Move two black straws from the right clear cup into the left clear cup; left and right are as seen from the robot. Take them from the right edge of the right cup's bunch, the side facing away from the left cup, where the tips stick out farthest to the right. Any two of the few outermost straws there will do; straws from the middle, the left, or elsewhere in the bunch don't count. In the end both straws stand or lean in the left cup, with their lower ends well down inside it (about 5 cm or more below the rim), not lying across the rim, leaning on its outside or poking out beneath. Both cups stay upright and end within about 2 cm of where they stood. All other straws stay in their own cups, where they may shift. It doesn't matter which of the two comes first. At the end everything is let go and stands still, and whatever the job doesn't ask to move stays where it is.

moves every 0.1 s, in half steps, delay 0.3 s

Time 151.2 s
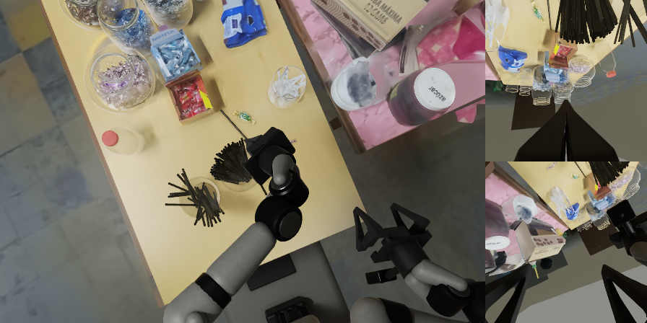C588 R566716234468562571409459494090e633743160 L504737267452578539430492429000e477675175

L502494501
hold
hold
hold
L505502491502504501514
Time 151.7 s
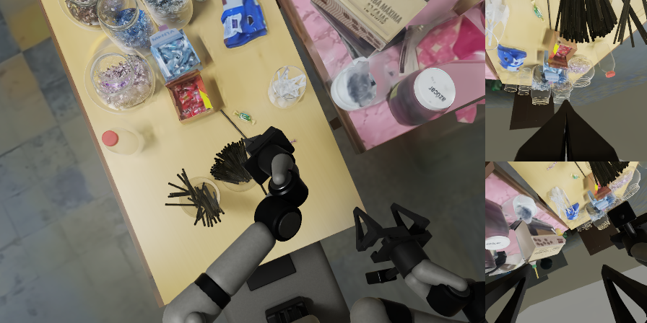C588 R566716234468562571409459494090e633743160 L504736267452579539431492428000e476675174

L509506481503508503506
L523518456505516504506
L533530438506522505500
L542536422508530507507
L544536416512532508506e493468459
L542542412512532508508e499472465
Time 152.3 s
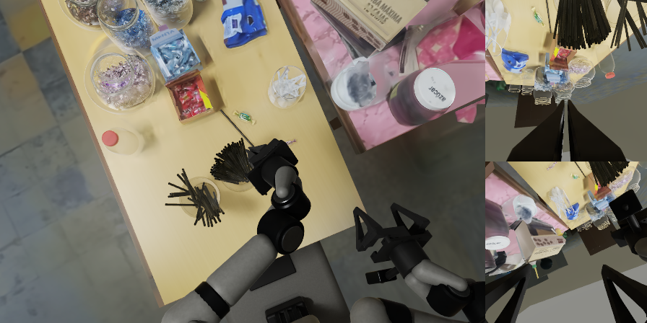C588 R566716234468562571409459494090e633743160 L507738261453577542427492433005e475673171

L544546416512534508505
L540556434510532506505
L532566445509530505500
L525564469507524504500
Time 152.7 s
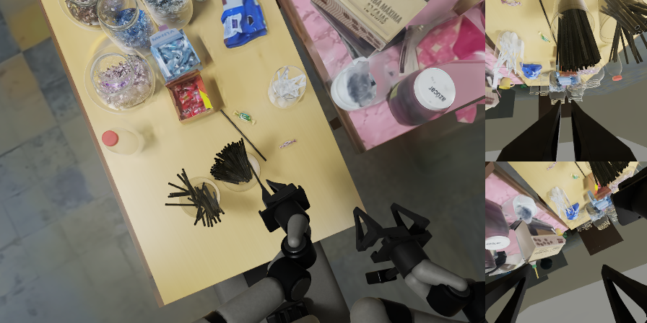C588 R566716234468562571409459494090e633743160 L516747243459571557414492449014e473668165

L525560477503520503500
L521542492502514501500
L511532494500510500500
L510516498501506498500
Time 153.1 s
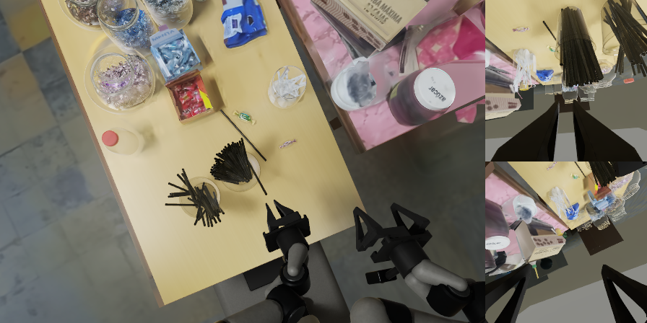C588 R566716234468562571409459494090e633743160 L520760233467566568407491464017e475669166

L507510498
L507506498
L506504500
L506504500
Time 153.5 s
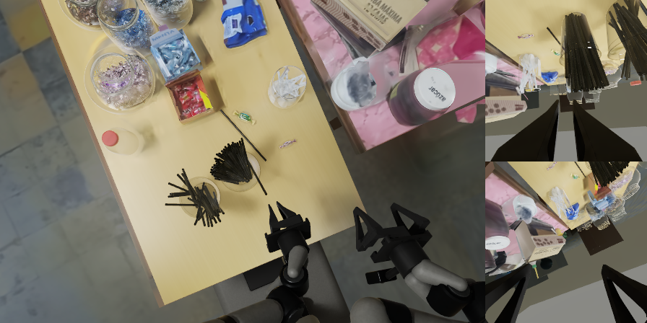C588 R566716234468562571409459494090e633743160 L521763232469565569406490466017e477670168

L506504500
L506504500
L503504497
hold
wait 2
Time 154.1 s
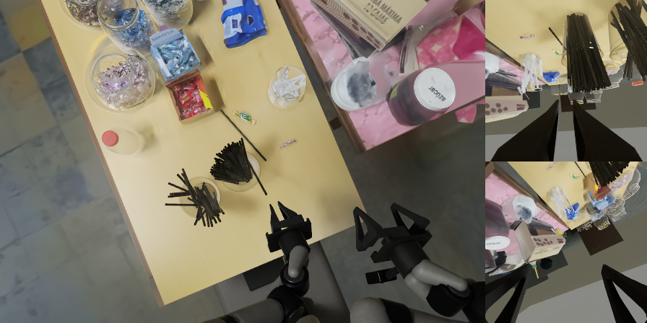C588 R566716234468562571409459494090e633743160 L521763232470565569406491467017e477671168

L497508503
L495514506498502499500
L490528515496502499500
L485540524
L482548524494500500500
L486548519493502499500
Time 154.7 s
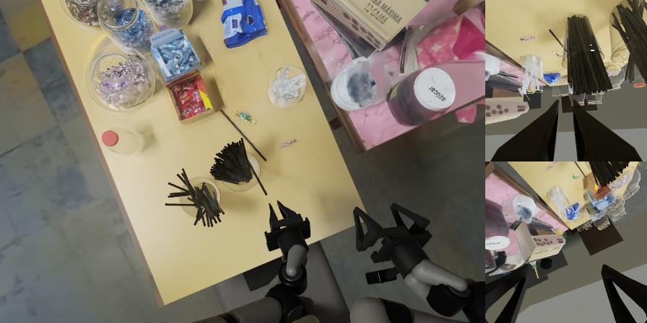C588 R566716234468562571409459494090e633743160 L521766233471566569405491469017e477672169

L491540519
L490538515
L495528512
L496522510
